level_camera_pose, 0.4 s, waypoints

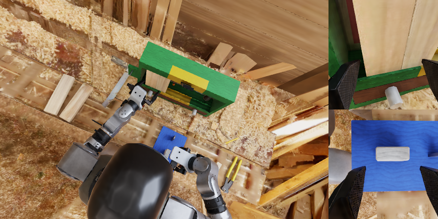R 164 773 -6, -47 86 20, 43 2 90, 60. L 71 760 278, 61 21 77, 79 -6 -61, 70. Camera 857, 16 96 23, 99 -16 0
R541693248453586520543502590060 L518690320561521577579494439070

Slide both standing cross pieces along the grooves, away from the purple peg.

R541693248453586521543502590062 L521690319564520574576493436070
